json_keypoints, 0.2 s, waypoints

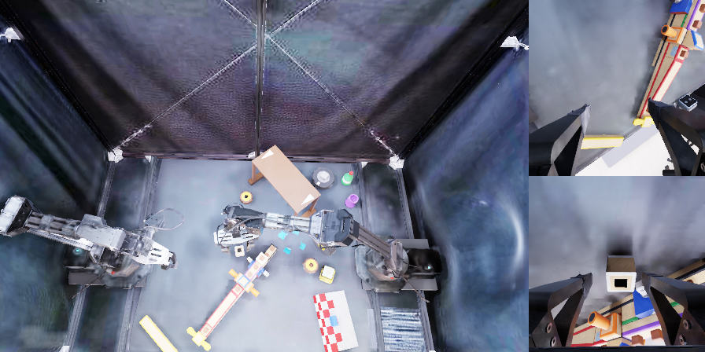R 35 63 40, -26 -3 -97, 17 -99 -1, 57. L -41 274 181, -9 -41 -91, -25 -87 42, 57. Camera -228 6 1245, 42 -3 -91, 1 -100 3
{"right": {"points": [65.9, 66.5, 155.8, 28.6, 101.0, 40.5, 41.4, 25.1, 39.3]}, "left": {"points": [-30.6, 323.2, 289.8, -50.6, 240.2, 197.0, -31.3, 307.9, 164.6]}}

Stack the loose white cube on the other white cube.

{"right": {"points": [61.5, 65.9, 145.4, 24.7, 95.6, 29.1, 37.3, 23.2, 29.9]}, "left": {"points": [-30.6, 323.4, 289.7, -50.6, 240.2, 197.1, -31.3, 307.9, 164.6]}}
